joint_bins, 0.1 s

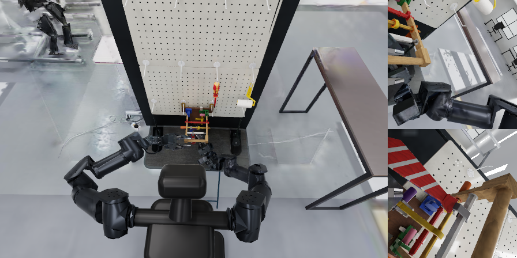R joints -45 -28 91 -59 1 -32 -57, 545 -57 259, 77 51 37, 16 -73 67, 0. L joints -41 53 -51 -124 26 21 -34, 420 2 388, 22 -89 -40, -90 -2 -44, 31. Camera -149 -43 1369, 55 1 -83, 3 -100 1

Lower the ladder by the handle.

128 128 128 128 128 128 128 0 127 126 126 130 125 129 128 76
